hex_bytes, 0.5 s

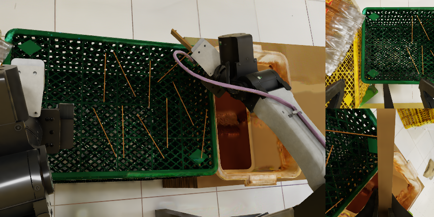R 358 720 301, 14 86 50, 55 -48 68, 6. L -67 541 112, -3 88 47, 100 0 6, 90. Camera 862, 28 93 24, 96 -29 0

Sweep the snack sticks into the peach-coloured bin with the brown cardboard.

A5E5A76CDA576FEB67FFF800800800800800800000
